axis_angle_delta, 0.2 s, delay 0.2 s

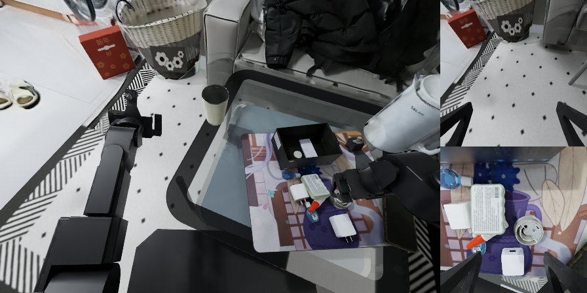R 374 -310 91, 7 1 -100, 15 -99 0, 72. L 611 279 72, 83 11 -54, 3 -99 -15, 99. Base. Camera 216 23 581, 50 0 -87, 2 -100 2

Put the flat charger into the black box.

right position: -4.5 -0.6 -1.8; rotation: -0.14 0.96 0.23 2.2; gripper: 7.3
base: 0.0 0.0 0.0
